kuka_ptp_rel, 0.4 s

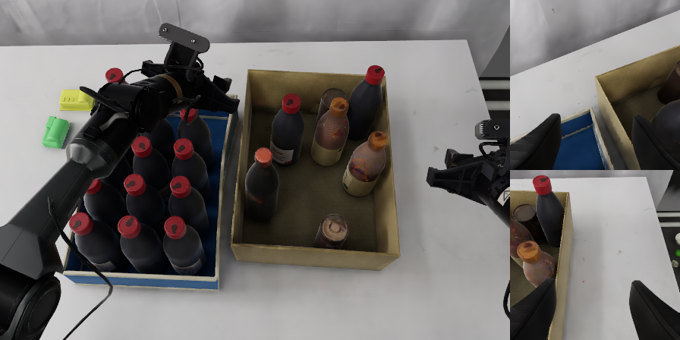R joints -3 59 -57 0 45 0, 298 -317 303, 76 -5 -64, -7 -100 0, 53. L joints -22 107 -91 -14 29 15, 487 59 251, 69 -39 -61, -49 -87 0, 53. Camera -3 0 865, 46 -2 -89, -2 -100 1

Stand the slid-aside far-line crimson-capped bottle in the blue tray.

R: GRIP(54.5)
L: PTP_REL {A1 -6.25, A2 3.49, A3 -5.15, A4 4.29, A5 1.14, A6 -5.54}
L: GRIP(53.9)
